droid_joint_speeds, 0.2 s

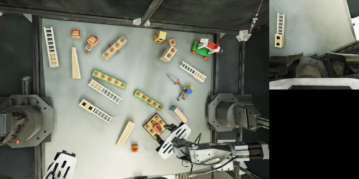R joints 10 11 14 -1 64 -121, -61 -80 91, -1 3 -100, 68 -74 -3, 41. L joints -32 -30 35 -1 85 -6, -104 302 197, -5 -1 -100, -91 41 4, 50. Camera 144 198 711, -3 -24 -97, 1 -97 24

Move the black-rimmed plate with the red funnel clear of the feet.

[0.00, 0.10, 0.08, 0.00, -0.18, 0.00, 0.26, 0.00, 0.00, 0.00, 0.00, 0.00, 0.00, 0.08]
